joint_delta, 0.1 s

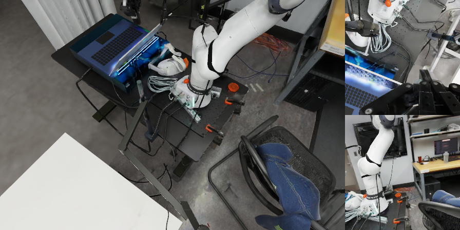R joints -140 -46 1 -123 3 74 16, 185 185 561, -8 -1 -100, -43 90 3, 1. Camera -252 569 977, 28 -37 -88, -80 -60 0

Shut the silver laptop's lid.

R471465475434467540504499
